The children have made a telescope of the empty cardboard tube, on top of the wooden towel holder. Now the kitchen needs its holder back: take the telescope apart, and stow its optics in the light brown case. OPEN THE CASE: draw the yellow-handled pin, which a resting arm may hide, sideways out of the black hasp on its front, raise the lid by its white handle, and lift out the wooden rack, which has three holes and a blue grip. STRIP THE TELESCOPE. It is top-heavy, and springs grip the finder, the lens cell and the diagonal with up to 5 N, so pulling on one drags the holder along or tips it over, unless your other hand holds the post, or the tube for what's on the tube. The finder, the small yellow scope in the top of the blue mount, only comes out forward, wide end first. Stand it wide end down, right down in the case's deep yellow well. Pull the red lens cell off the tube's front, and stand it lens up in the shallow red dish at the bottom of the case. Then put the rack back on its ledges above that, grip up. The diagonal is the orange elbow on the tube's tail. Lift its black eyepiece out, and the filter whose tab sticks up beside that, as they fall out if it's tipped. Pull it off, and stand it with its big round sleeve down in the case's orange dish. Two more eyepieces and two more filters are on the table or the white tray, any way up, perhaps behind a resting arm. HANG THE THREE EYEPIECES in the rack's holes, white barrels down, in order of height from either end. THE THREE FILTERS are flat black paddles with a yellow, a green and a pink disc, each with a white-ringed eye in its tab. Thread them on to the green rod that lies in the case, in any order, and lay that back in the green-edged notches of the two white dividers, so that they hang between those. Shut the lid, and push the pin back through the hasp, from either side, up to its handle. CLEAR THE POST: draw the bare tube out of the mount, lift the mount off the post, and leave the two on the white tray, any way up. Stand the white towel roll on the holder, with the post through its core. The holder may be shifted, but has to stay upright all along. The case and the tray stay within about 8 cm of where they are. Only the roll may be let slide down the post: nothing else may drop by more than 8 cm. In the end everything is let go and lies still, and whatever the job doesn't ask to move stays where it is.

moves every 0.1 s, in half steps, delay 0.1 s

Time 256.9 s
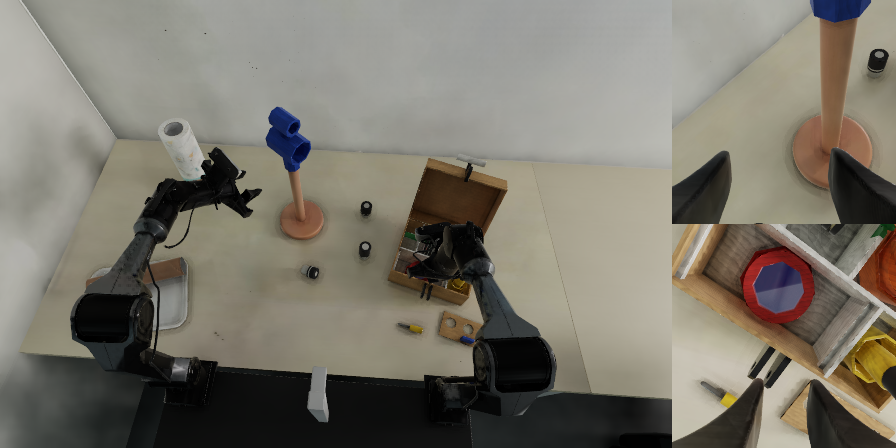C561 R566724340501600505598498521025 L453694390552560561566516427057

R508500473498476500500 L546450505507492476500
R510502469498472498500 L552444503506492472500
R512502465498468498500 L560438500504492468500
R518506461498462498500 L558438498504492468500
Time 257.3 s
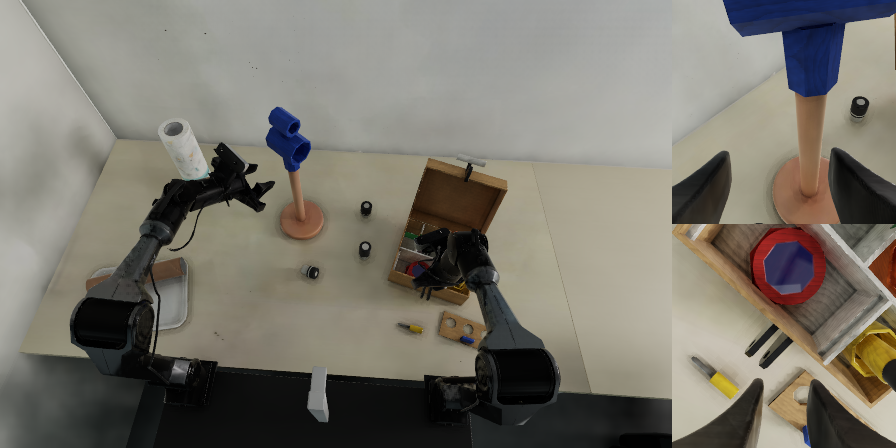C561 R567724336501600505594498535025 L462686389559551563570508429057

R523510458498456498500 L552442497502492470500
R531518454496452496500 L532460500503492480500
R537524456498450496500 L514476503501494488500
R549532455498448498500 L502488506502496494500
